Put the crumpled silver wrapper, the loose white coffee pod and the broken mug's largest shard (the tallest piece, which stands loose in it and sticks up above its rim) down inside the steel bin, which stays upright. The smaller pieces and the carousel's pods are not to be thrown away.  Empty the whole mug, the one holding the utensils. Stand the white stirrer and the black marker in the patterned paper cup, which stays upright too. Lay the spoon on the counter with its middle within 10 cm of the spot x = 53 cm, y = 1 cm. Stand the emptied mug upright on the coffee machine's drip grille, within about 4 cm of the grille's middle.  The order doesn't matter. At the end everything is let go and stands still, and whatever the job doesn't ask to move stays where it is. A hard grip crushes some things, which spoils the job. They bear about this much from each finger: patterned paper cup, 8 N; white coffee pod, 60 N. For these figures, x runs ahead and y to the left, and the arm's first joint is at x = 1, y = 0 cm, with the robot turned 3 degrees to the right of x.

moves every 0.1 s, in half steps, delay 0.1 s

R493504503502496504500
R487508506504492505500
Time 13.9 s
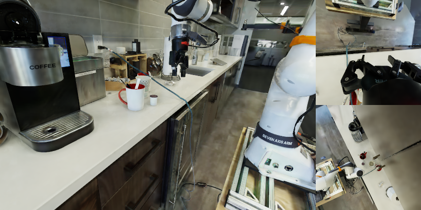C523 R528544431505596472445479419088e608437375

R466520517510482514493
R447530524515472521493
R427544534524460529486
R412554539528450534492
R409560540531446533491
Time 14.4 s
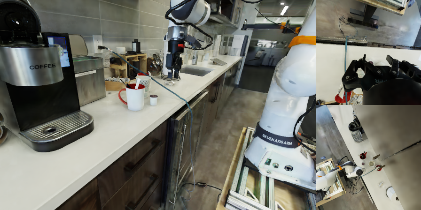C523 R519547436497598481460481410075e606437377

R410560538532446532500
R424556531530454528500
R439550523526460523500
R458538514518472516500
R471526508513480513500
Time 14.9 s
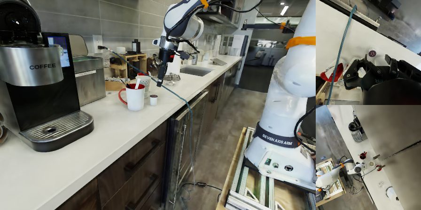C523 R505557443484599497490496401070e599438380

R482512503506488509500
R491504499503492507500
R495500497501496506500
R495500497
R498500496
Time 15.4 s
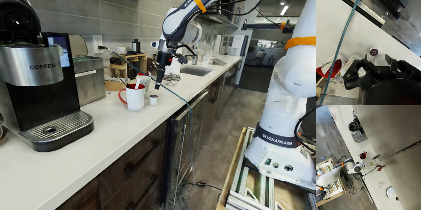C523 R502560444481598500497500400070e597438382

R498500496
R499500494
R500500496
R500498496
R501498498
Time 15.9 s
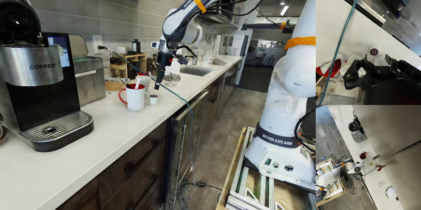C523 R502560444479598500497500400070e597438381

R501496498
R501496498
R501496498
R501496498
R501496498
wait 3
